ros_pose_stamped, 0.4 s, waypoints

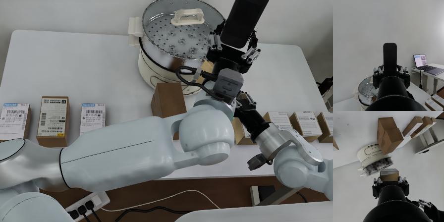R 512 -104 260, 90 42 -7, -36 84 41, 66. L 519 -94 449, 90 -43 1, -43 -90 0, 62. Camera 8 202 915, 52 -19 -83, -11 -98 16
right_pose: {position: {x: 0.5124, y: -0.1042, z: 0.2604}, orientation: {x: -0.003, y: 0.732, z: 0.285, w: 0.619}}
right_gripper: {position: 0.0664}
left_pose: {position: {x: 0.5193, y: -0.0935, z: 0.4490}, orientation: {x: 0.688, y: -0.154, z: 0.693, w: 0.154}}
left_gripper: {position: 0.0620}

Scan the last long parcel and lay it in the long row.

right_pose: {position: {x: 0.5105, y: -0.1039, z: 0.2590}, orientation: {x: 0.182, y: 0.710, z: 0.431, w: 0.527}}
right_gripper: {position: 0.0262}
left_pose: {position: {x: 0.5196, y: -0.0973, z: 0.4388}, orientation: {x: 0.689, y: -0.155, z: 0.691, w: 0.154}}
left_gripper: {position: 0.0213}
